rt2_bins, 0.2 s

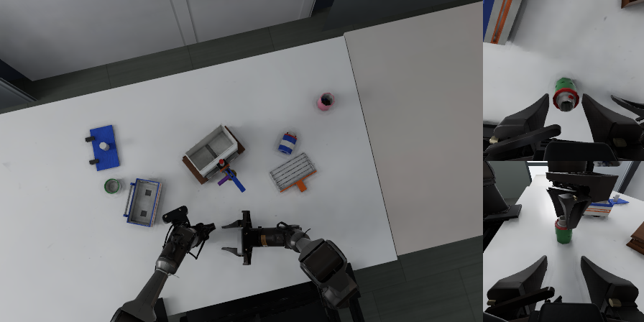R 221 -7 46, 17 86 -48, 98 -21 -2, 61. L 249 96 67, 0 -1 -100, 20 -98 1, 60. Camera 237 -64 1499, 15 -3 -99, -22 -98 0

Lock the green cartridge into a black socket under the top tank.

0 128 128 128 128 128 128 98 128 128 133 128 128 128 101
